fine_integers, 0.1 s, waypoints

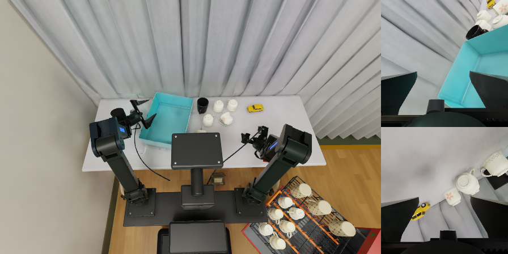R 337 -312 77, 77 27 -59, 7 87 48, 83. L 449 231 205, 69 -71 -16, -53 -34 -78, 84. Camera -84 23 993, 47 0 -88, 0 -100 0
33662,-31188,7687,3386,22245,5355,8330,44931,23091,20500,-15365,17658,-19910,8405

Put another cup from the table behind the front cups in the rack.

38007,-28152,8298,638,21631,5711,8374,44935,23046,20546,-15374,17651,-19904,8440
